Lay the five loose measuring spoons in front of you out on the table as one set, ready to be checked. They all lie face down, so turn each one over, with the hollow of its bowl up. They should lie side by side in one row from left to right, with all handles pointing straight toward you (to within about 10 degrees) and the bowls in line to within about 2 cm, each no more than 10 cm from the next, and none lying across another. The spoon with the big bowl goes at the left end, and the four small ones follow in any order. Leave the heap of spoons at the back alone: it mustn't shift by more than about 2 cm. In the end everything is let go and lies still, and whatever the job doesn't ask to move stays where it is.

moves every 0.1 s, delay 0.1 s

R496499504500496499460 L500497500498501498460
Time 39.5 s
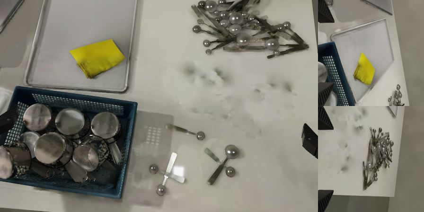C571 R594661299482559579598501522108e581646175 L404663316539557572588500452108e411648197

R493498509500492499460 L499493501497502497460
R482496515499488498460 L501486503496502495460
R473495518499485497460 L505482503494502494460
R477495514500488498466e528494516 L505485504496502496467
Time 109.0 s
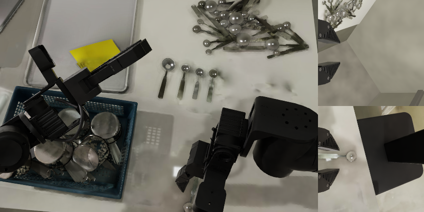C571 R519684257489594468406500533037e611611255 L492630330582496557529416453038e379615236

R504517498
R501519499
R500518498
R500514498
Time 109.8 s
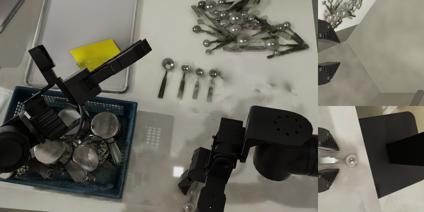C571 R520694256489594468406500533037e611612254 L492630330582496557529416453038e379615236

R500502499500499500463
R499501499500500500473
R500502500500500500490
R500502500500500500490
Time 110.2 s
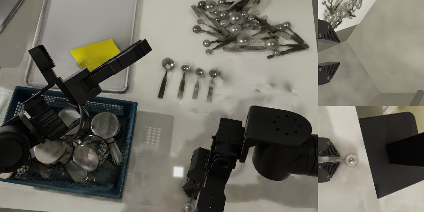C571 R520694256489594468405500532010e611612254 L492630330582496557529416453038e379615236

R500502500500500500490
R500499499496503501490 L501499500
R500496499493505503490 L501499499499501500500
R501489502490509505490 L503498497499502500500
R501483504487511506490 L505496495499502500500
R502480508486512506490 L506496494499502500500
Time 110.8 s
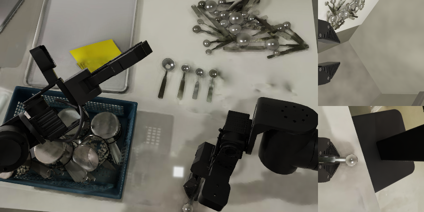C571 R520690255481589458409500541010e613612252 L493631329583498556529416455038e379614236

R502480510486512506490 L506497494499503500500
R503480512487512506490 L507498494
R504481512487512506490 L507497494499502500500
R504482513486512506490 L508499493
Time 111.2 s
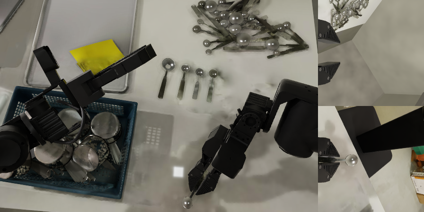C571 R520681259465576445417502556010e616611250 L495631327584499554528415456038e379614236

R504483515486512506490e503506492 L507499493499502500500
R504483516486512506490e502506492 L507499493498503499500
R504483516486512506490 L507499493498503499500
R505485517486512506490 L507498494
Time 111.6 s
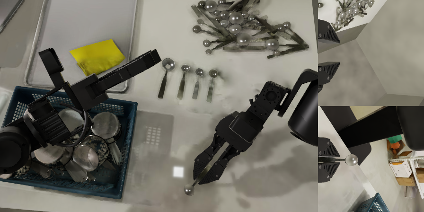C571 R521673264449559438428509568010e617612247 L497631324586501551526413457038e379614236

R505485517486512506490 L508499493499502500500
R505486517486512506490 L508499493498503500500
R505486518486512506490 L508499494
R505487518486512506490 L508498494499502500500
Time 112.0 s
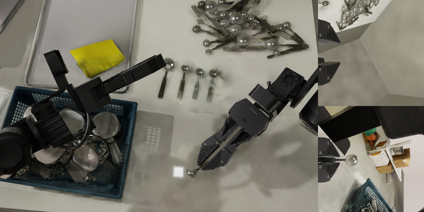C571 R523666271433541438439518577010e618613246 L500632322587502549525413459038e380615237

R505487518486512506490 L508498493499502500500
R505488518486512506490 L508498494499502499500
R505488518486512506490 L509499493498503499500
R505488518486512506490 L508499494498503500500
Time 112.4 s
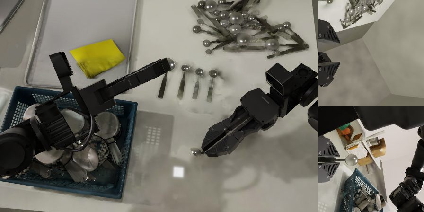C571 R524660279420521444451530582010e618614244 L503633320588503547524412460038e380615237

R505488519486512506490 L508498495
R505488519486512506490 L509497494499502499500
R505488519486512506490 L509497493498502499500
R504489519486512506490 L508498495499502500500
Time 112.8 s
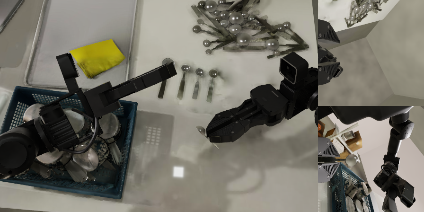C571 R526654287410503456462544582010e619615242 L506633317590504544523411462038e381617237

R504489519486512506490 L509498494499503500500
R504488519485512506490 L508498495
R505488519486512506490 L507497496499502500500
R504489519486511506490 L509497494498503499500
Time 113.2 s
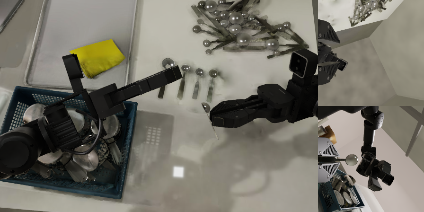C571 R527648295404487474472558577010e620616240 L509633315591506541523410463038e382618238

R503488519486511506490 L509496495e504507501
R502488518486511506490 L509497496499502500500
R503488518486511506490 L508498495498502500500
R502488518486512506490 L508497496
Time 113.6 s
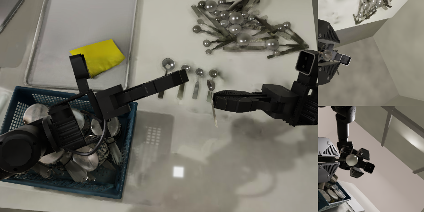C571 R528643304403475495478571567010e622616236 L512633313592507538521409465038e383620239

R502487518486512506490e505503485 L509495496499502499500
R500487516486511507490e504503485 L510495495499503500500
R500485516486511507490 L509495496499503500500
R498486515486511506490 L508495497499502500500
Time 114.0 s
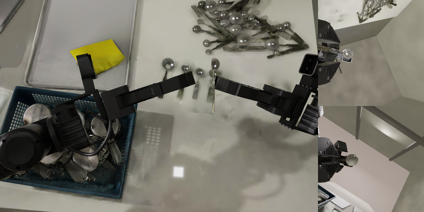C571 R528637312407468518482582554010e624616231 L515633312593508536520408466038e384621240

R497486514488511506490 L507497498498501500500
R497491507493506504490 L506496498
R497492504492507504490 L506495498500502499500
R497491506490509505490 L505496498499503499500
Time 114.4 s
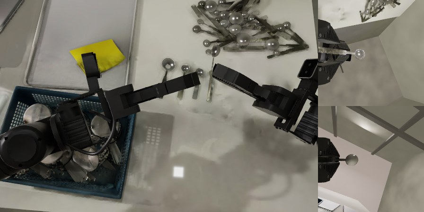C571 R527633318413466536483589542010e626615228 L518632311594509534520407468038e385622241

R495494500492506504490 L503497500
R497496501493506503490 L503497500
R498496502492507504490 L503497500500501500500
R498498499495504503490 L504498499
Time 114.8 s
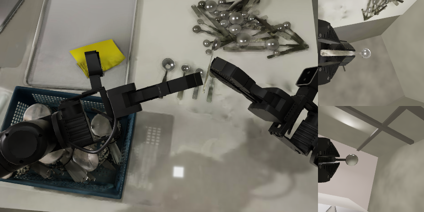C571 R526630319419467549482593533010e627614224 L519632310594509532519407469038e386623242

L505499500
R502500501 L506500499
R502500501 L505500500
L505500500
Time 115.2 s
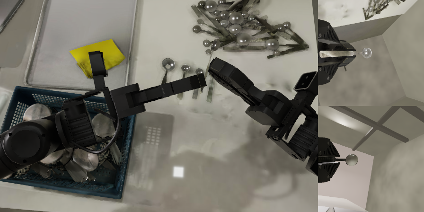C571 R525630319421467551481593530010e628614223 L521632310595509531519407469038e387624243

L504499500
L503498500
L501498500
L501498500
